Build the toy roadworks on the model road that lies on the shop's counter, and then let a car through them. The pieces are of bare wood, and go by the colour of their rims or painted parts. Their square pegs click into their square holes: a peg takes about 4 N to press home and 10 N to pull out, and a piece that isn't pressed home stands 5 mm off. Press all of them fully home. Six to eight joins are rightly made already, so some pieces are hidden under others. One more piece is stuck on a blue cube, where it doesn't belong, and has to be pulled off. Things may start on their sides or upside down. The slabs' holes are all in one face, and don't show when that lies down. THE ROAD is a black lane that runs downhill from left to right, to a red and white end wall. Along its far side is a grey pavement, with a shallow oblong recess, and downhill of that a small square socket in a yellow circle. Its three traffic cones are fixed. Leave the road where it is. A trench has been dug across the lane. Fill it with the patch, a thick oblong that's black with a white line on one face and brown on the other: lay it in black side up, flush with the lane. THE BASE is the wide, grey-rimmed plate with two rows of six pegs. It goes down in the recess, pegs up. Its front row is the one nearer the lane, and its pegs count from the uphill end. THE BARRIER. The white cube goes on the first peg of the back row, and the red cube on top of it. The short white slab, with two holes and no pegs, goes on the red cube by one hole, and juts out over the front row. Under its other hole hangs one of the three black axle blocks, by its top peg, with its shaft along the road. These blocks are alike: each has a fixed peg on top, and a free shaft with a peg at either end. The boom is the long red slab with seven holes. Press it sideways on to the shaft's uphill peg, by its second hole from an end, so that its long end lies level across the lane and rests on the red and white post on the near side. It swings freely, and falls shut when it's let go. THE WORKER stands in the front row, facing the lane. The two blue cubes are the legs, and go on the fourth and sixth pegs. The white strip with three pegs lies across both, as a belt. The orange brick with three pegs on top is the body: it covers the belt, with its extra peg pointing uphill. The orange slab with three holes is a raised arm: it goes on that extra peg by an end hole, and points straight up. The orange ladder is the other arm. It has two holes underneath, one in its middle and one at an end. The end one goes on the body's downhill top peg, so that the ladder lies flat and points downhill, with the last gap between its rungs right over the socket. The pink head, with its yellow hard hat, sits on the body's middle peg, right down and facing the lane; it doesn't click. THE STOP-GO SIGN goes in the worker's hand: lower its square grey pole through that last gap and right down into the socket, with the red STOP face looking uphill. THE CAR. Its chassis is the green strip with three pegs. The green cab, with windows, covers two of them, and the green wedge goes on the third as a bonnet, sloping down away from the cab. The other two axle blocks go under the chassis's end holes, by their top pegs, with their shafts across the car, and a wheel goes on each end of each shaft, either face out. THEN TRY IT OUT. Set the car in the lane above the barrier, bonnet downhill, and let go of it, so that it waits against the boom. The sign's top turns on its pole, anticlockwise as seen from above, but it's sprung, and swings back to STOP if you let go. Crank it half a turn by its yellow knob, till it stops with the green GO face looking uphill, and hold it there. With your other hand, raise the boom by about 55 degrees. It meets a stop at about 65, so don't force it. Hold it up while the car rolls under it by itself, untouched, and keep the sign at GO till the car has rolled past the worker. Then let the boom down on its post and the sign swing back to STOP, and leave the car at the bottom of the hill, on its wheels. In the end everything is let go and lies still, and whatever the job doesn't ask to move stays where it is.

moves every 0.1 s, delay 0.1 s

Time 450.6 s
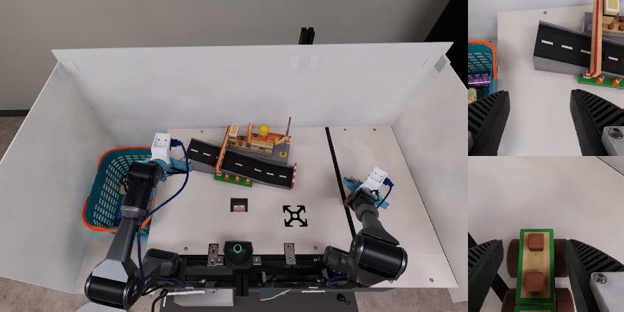C557 R624736364547570555576500435060 L446692368505576565600501491059

R503504497
R502503497
R502502498
R501501499
hold
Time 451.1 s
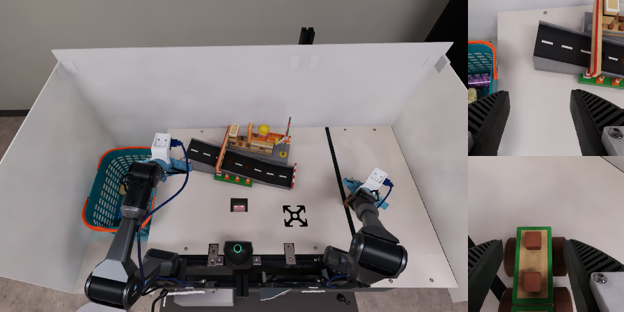C557 R624737364547571553575500434060 L446692368505576565600501491059

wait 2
R500500500500500500460
R500500500500500500460
R500500500500500500460
R500500500500500500470
R500500500500500500470
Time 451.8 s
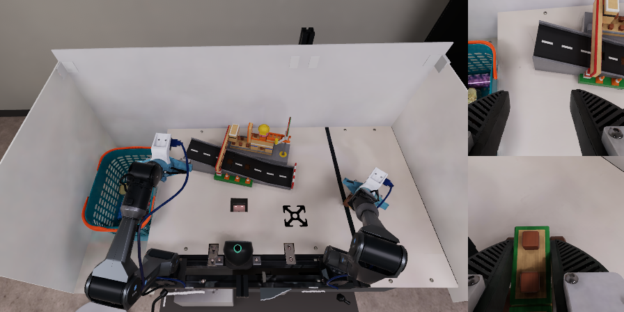C557 R624737364547571553575500434031 L446692368505576565600501491059

R500500500500500500470
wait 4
R502489501501501499490 L494501508502498502500
R503479502502502499490 L489503515503497503500
R507466506505503498490 L482505525506495505500
R511454511509505497490 L478506530509494506500
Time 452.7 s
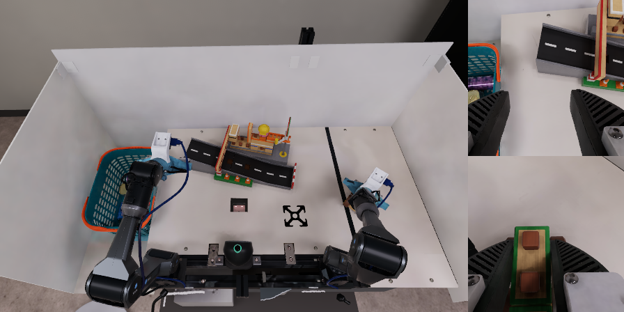C557 R625736363547572551574500433031 L444692370503575566600503492059

R512452514511504496490 L479506528509494506500
R510450516511503496490 L478505529510495506500
R508448517511503497490 L477506531511496507500
R507445518511503497490 L475506534512496508500
R504455515510501497490 L482504525509497506500
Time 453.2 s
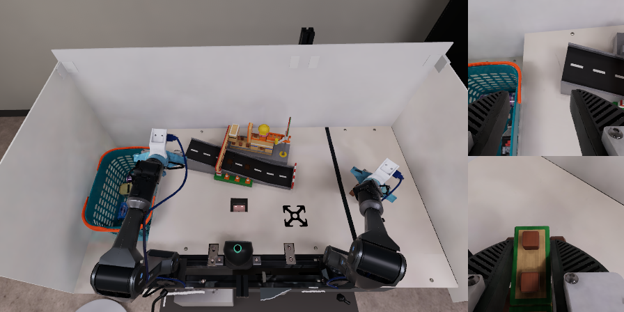C557 R629722367552566554568505427031 L435696382491566574599513500059

R499456516509499497490 L484505524509500506500
R496453519509497498490 L485507525510502507500
R494446523509497498490 L484510529512503508500
R495454519508497498490 L489507523509503507500
R491456520507495498490 L495509519509505505500
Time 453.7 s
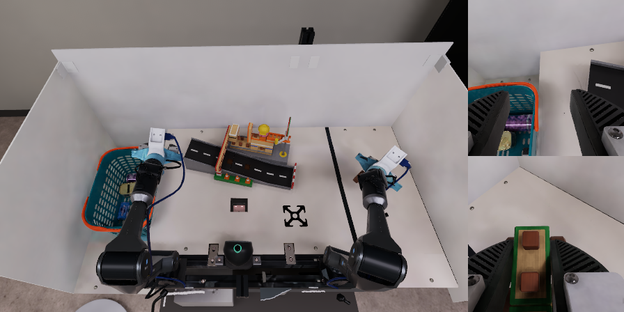C557 R629708374553561559568511427031 L428701392486556582597522502059

R487457521507494498490 L499512518509508504500
R484453525507492498490 L501517519510510504500
R487461521506493498490 L502512514507508503500
R484464522505492498490 L507512509506509500500
R480464524504491499490 L510513506506510499500
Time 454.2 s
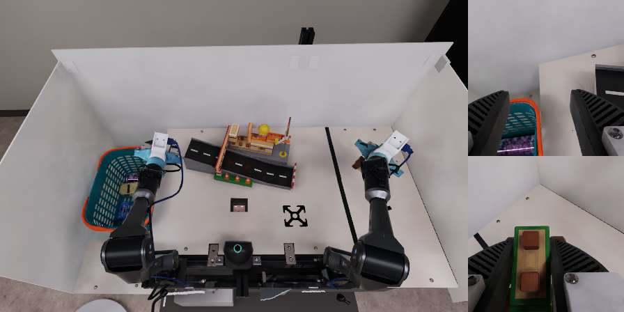C557 R625696381550558565572514432031 L427708399491546588596528495059

R484470519504492499490 L510511504504510498500
R482466520505491499490 L513514503503512498500
R486472516505493498490 L511509502502509498500
R481468519504491498490 L514512498502509497500
R475465523504489498490 L518515495502510495500
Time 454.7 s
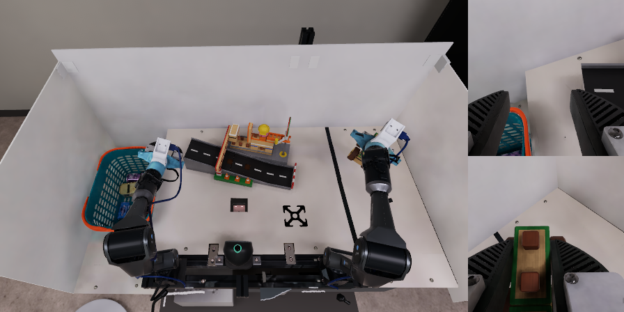C557 R619689387543558569578516439031 L431713400503542591595528484059

R470462527504486498490 L522519493502512494500
R475467521505489499490 L517514495502510495500
R474469520505488498490 L517512492501510495500
R470469521505487498490 L519511490501511494500
R465466524504485498490 L523514487500512492500
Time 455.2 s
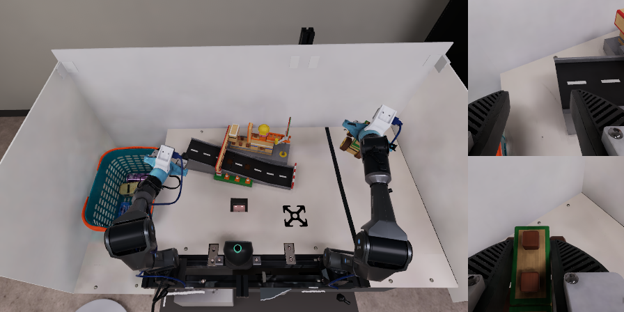C557 R609682395533558575585516451031 L438720398519540590593521471059

R472469519505488498490 L518510490500509494500
R470470518505488498490 L518508488500508493500
R467470518505486498490 L519507486500509492500
R462469520505484498490 L522509483499510490500
R469472516505487498490 L517507487499508492500
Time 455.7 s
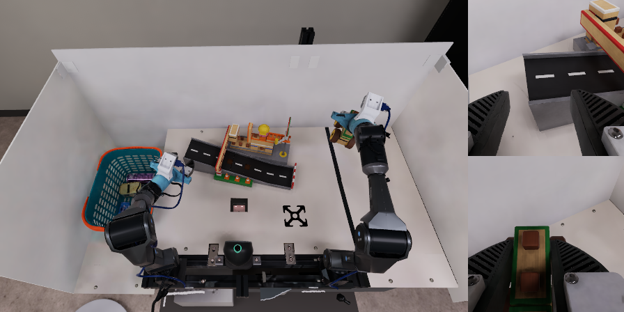C557 R597676402520558579593515466031 L446724393535538586590512458059

R468472515506487498490 L514504488500506493500
R465472515505486498490 L512503489500505493500
R459470517506483497490 L514503487499506492500
R468473513506487498490 L510502491499504494500
R467474512506487498490 L506500495500502497500
